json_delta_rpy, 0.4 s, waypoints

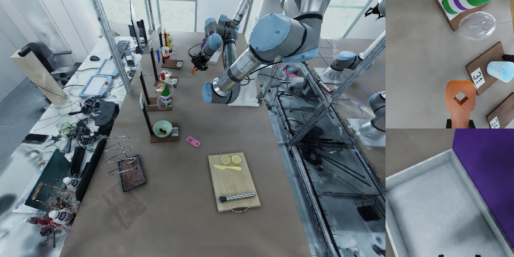R 226 -634 68, 20 22 -96, 72 -69 -1, 38. L 401 16 274, 33 -40 -85, 74 -44 50, 22. Camera 403 1107 996, 1 -59 -80, -100 -4 2

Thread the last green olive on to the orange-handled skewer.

{"right": {"position": {"x": -11.5, "y": -34.2, "z": -7.4}, "rotation": {"roll": 0.0, "pitch": -0.6, "yaw": -0.4}, "grip": 0.43}, "left": {"position": {"x": 0.1, "y": -0.2, "z": 0.2}, "rotation": {"roll": 0.0, "pitch": 0.0, "yaw": 0.1}, "grip": 0.00}}
